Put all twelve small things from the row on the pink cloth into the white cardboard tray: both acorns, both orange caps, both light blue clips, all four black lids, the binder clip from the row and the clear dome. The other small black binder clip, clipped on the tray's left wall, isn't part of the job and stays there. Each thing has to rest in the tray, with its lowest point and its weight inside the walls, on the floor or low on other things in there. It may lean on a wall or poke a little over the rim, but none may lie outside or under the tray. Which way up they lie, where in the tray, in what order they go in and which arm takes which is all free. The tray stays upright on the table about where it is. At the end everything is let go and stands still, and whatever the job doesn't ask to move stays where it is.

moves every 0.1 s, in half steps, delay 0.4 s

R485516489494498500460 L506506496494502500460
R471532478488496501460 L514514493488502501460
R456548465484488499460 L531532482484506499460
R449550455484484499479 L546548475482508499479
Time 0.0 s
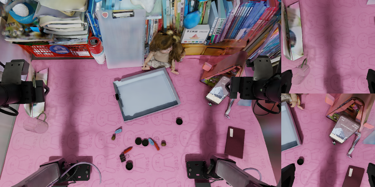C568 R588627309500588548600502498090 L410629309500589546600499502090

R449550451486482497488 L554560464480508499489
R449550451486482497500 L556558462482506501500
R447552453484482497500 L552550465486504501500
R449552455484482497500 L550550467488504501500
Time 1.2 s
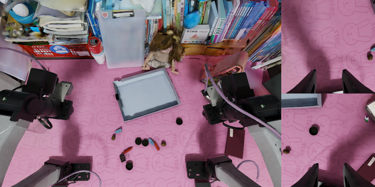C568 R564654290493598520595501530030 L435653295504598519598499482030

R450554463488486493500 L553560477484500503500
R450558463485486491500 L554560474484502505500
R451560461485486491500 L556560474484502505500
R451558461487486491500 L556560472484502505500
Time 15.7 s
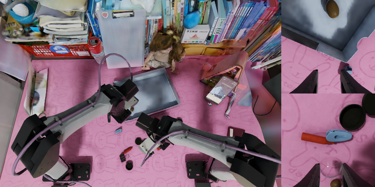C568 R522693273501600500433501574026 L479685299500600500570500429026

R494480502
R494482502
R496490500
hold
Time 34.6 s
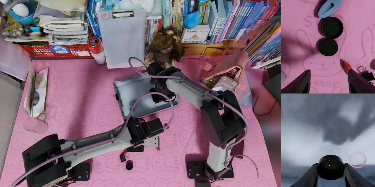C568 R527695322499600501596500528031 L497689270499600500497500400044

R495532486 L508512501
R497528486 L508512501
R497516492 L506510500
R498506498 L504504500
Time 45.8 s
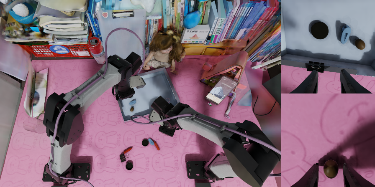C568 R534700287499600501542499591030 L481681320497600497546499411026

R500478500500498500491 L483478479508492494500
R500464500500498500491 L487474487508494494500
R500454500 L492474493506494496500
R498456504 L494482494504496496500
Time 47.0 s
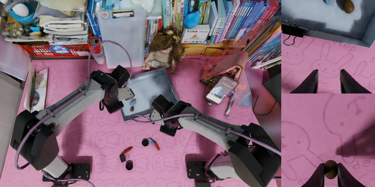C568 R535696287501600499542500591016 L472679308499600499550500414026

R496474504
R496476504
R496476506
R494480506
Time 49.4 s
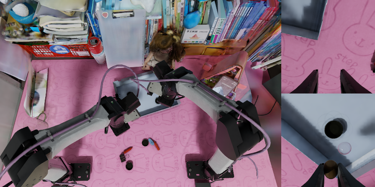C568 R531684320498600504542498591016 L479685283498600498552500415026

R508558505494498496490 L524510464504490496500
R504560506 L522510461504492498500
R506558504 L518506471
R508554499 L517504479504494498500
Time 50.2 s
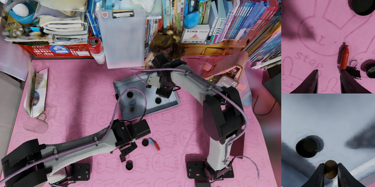C568 R531693329499600502540499592016 L485689267499600499556500417026

R510544495494502496490 L511504485
R510544495494502496490 L511504485
R510542495494502496490 L509504485
R510540493494502496490 L505504492
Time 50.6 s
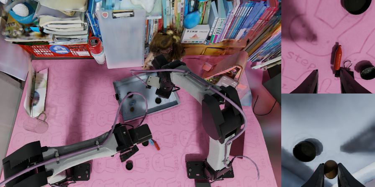C568 R531694329499600502540498592016 L486690264499600499558500418026

R512538493494502496490 L504504498
R512536493494502496490 L504502500
R512536493494502496490 L502502502
R510534493494502496490 L502502502
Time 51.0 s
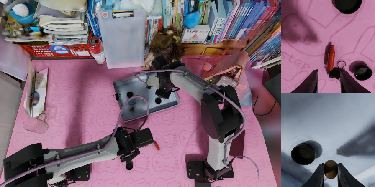C568 R531695329499600502540498592016 L488690262500600499558499418026

R510530493494502496490
R506518496
R502506500
hold
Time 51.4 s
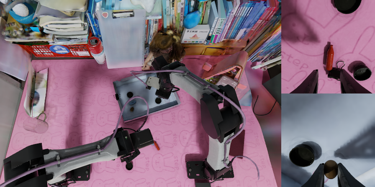C568 R532698329499600501540499592016 L488690262500600499558499419026

hold
hold
hold
hold
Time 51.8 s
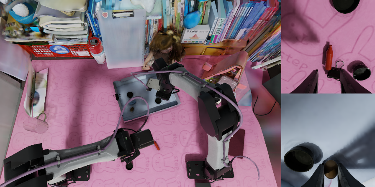C568 R532700328500600499540501591016 L488690262500600499558500418026

hold
R500500500500502500514 L500520498500496500500
R500500500500502500511 L500540496500494502500
R500470500500500500509 L498548496498494502500
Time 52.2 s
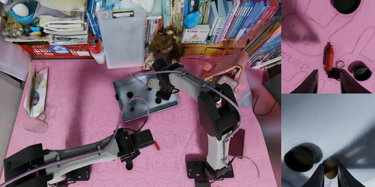C568 R532700328500600499540501591016 L488690262500600500558500418026

R502440500 L500546498
R503416488 L504536502
R505396480 L506530502
R515406453504496502500 L504526502
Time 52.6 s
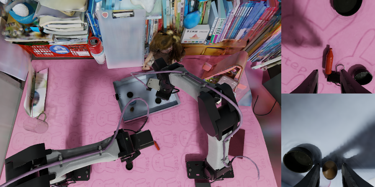C568 R532700329500600500541500591027 L488694262499600500559501419026

R520422433504492502500 L502522500
R524452412502480500518 L500516500
R526474408500470500518 L498510498
R520484413502460500510 L498508498
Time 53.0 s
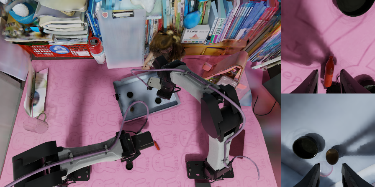C568 R534692326501600499541501591027 L488699262500600500560500420026

R513484421506456504500 L496506498
R511480427510454505500 L496506498
R511480427510454505500 L494506498
R511482427510452505500 L494504498498500502475
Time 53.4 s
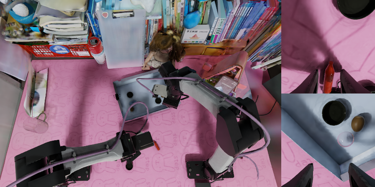C568 R539689313502600496535503594044 L488700262500600500560500420026

R513486427508452505500 L496504498498500502475
R514486431508452503500 L498498498500500500491
R512484437506454504500 L500496498500500500491
R504482462506464504500 L500496498500500500491
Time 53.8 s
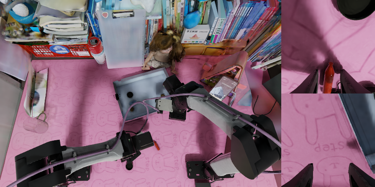C568 R543689299502600497516503599044 L488701262500600500560500420018

R502476470504468502500 L500478500
R502472474502468502500 L500464500
R506472468502468500500 L500454500
R508478471500476498500 L506446502
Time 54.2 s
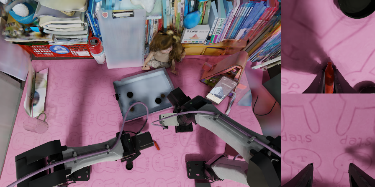C568 R547688287501600499493501600044 L488701262499600500560501420010

R507484478498484498500 L510446503
R505490484498490498500 L508450503
R503490488500492498500 L506456502
R503490488500494498500 L504458502
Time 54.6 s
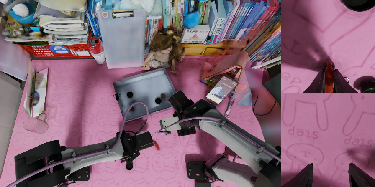C568 R547685285499600501481499598044 L487699261497600500560501420010

R501490488 L506456502
R501492490 L508456503502500494491
R502494494 L508462503502500494491
R502496498 L508468503502500494492
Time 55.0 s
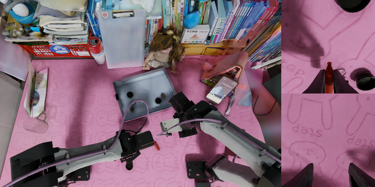C568 R547685284500600500479500598044 L487695261497600500560501420010

L508474501
L508474501502500494492
L510474503502500494492
L510474503502500494492
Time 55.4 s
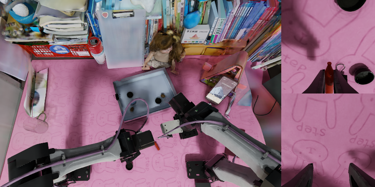C568 R547684283500600500477500597044 L487693261497600500560501420009

L510478503502500494492
L506486502
hold
hold
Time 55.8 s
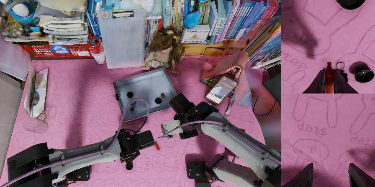C568 R547684282501600500477500597044 L487691262498600500560501420009

hold
hold
hold
L508494528500498500492
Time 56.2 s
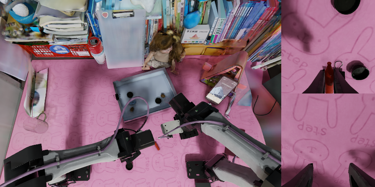C568 R547684282501600500477500597044 L488689262499600500560501420009

L514486555500496500492
L519488579500492500492
R498500502500498502500 L515498585498490504492
L509510580496490506492
R496500502500496502500 L509512580497490508492
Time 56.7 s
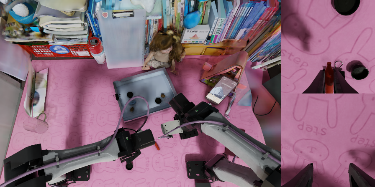C568 R547684282501600500477500597044 L490687265501600501561500421009

R494500500 L511512579496490506492
R492500501 L511514581496488506492
R486502499500496502500 L511514579496488506492
R482502497 L509516580496488506492
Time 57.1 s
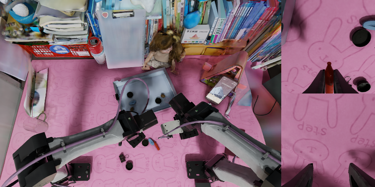C568 R547684282501600500476500597044 L494685280502600502568500427009

R470504494 L509516580496488506492
R461504490500498502500 L509518580496488506492
R441508486 L509518578495486508492
R429512483 L509520578495486508492
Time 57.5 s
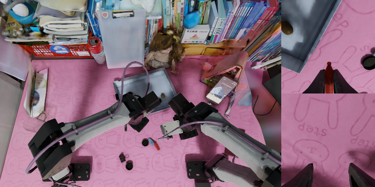C568 R546684282501600500473500596044 L498684294503600502575499434009

R419514479498506500500 L507522578493486508492
R415514479498508500500 L505524576493484508492
R413514480500510500500 L500544566493484508492
R412514478500510502500 L497566554491482509492
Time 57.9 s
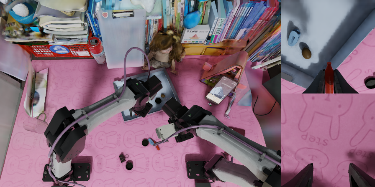C568 R540684279500600501469499595044 L502683307503600503579499439009

R441512486500512502500 L492562527491488509492
R449514489500512500500 L491566511493488508492
R451516489498510500500 L490562501494488506492
R447518487498508498500 L494562500496488504492
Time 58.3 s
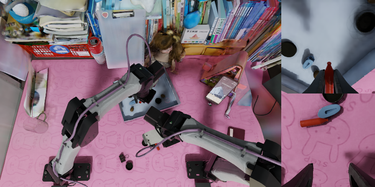C568 R525686274500600501466499594044 L505685321503600503585499447009

R461516490498506500500 L492560499494490504492
R470516494498508500500 L494556500496490504492
R474516496498506500500 L494552500496492504492
R470518494 L492552501496492504492
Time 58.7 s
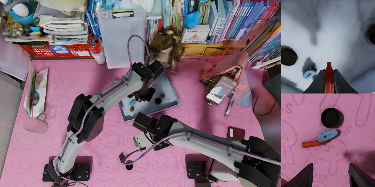C568 R518687272500600501467499594044 L505690323501600501587500451009

R471518492 L492550499494492504492
R476516494 L492550499494494504492
R478516493 L490550497494494504492
R476516496 L490550497494494506492
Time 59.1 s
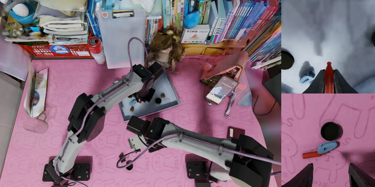C568 R513688271500600501468499595044 L505693323502600502589499454009

R476516496 L490548497494494506492
R482514497 L490544499494494506492
R488512497 L490542499494496504492
R494510498 L492538499496496504492
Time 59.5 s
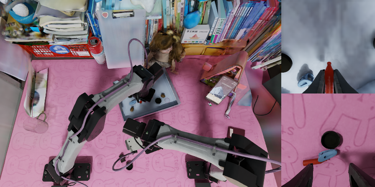C568 R510689270500600501468499595044 L505694323502600502590499456009

R494510498 L492538499496498504492
R494510498 L490538497494498504492
R494510498 L490538495494498504492
R494510498 L488534495494498504492
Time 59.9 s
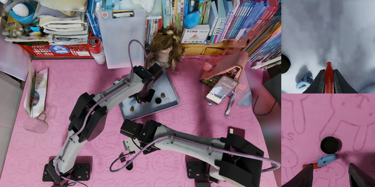C568 R508690270500600501468499595044 L505695323501600502590499457009

R496506498 L492522499
R496502498 L498508502
hold
L502498502
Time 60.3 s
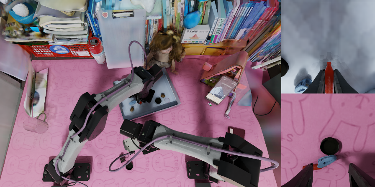C568 R508691270500600501469500595044 L504699323500600500591500458009

L502498502
L502498502
hold
hold
